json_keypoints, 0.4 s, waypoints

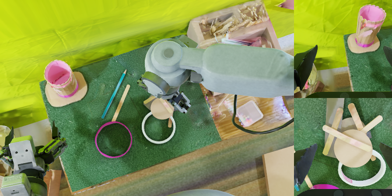R 416 -108 36, 1 0 -100, -80 -61 0, 87. L 429 212 158, 83 -11 -55, -14 -99 -1, 92. Camera 171 21 1087, 24 -8 -97, -33 -95 0
{"right": {"points": [415.1, -108.0, 155.6, 458.3, -75.8, 35.8, 373.0, -140.7, 35.5]}, "left": {"points": [329.2, 225.3, 223.2, 420.9, 156.0, 157.3, 436.8, 267.1, 158.2]}}

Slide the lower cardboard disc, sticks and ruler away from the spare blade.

{"right": {"points": [418.3, -112.2, 155.1, 461.7, -80.5, 35.0, 374.8, -144.7, 35.3]}}
